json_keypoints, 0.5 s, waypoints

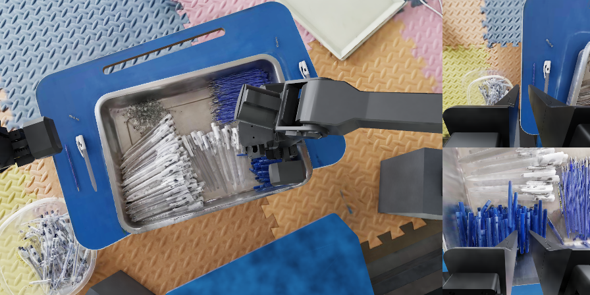R 226 -64 42, 3 16 -99, 96 -26 -1, 15. L 366 374 119, 14 0 -99, -5 -100 -1, 13. Camera 137 81 761, 16 -7 -98, -38 -92 0
{"right": {"points": [221.7, -82.5, 160.8, 209.0, -59.1, 42.5, 242.8, -68.4, 42.2]}, "left": {"points": [349.7, 374.2, 238.2, 365.4, 357.8, 119.3, 367.0, 390.4, 119.5]}}

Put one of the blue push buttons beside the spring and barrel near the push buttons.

{"right": {"points": [221.4, -82.4, 160.9, 215.7, -61.0, 42.5, 235.0, -66.2, 42.3]}, "left": {"points": [349.6, 374.1, 238.4, 365.4, 357.7, 119.4, 367.1, 390.4, 119.7]}}
